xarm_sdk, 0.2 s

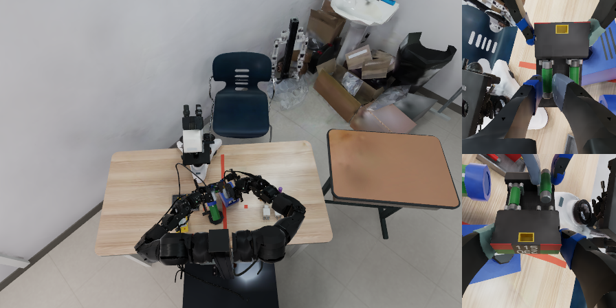R 342 3 174, 24 75 -61, 72 28 63, 54. L 331 52 189, 64 -62 -46, -72 -26 -64, 9. Camera -182 -38 1380, 51 0 -86, -4 -100 -2
right.set_servo_cartesian([342.3, 3.0, 173.6, 133.9, -28.5, 137.4])
right.set_gripper_position(459)
left.set_servo_cartesian([330.8, 52.3, 189.3, -125.9, -37.8, -110.4])
left.set_gripper_position(77)

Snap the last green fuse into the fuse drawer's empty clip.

right.set_servo_cartesian([342.3, 2.9, 173.6, 133.9, -28.5, 137.4])
right.set_gripper_position(108)
left.set_servo_cartesian([334.9, 50.9, 185.4, -125.8, -37.8, -110.5])
left.set_gripper_position(0)
